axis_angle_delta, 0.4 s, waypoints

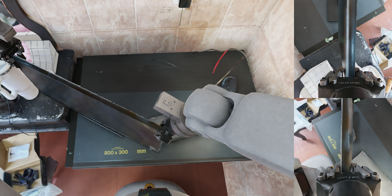R 273 -27 330, 15 28 -95, 87 -49 -1, 27. L 555 468 319, 1 6 -100, -87 50 3, 25. Camera 92 16 992, 41 -2 -91, -5 -100 0

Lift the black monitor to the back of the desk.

right position: 0.1 0.1 0.3; rotation: 0.58 -0.69 -0.43 0.2; gripper: 0.0
left position: 0.2 -0.1 0.3; rotation: -0.22 -0.97 -0.04 0.6; gripper: 0.0
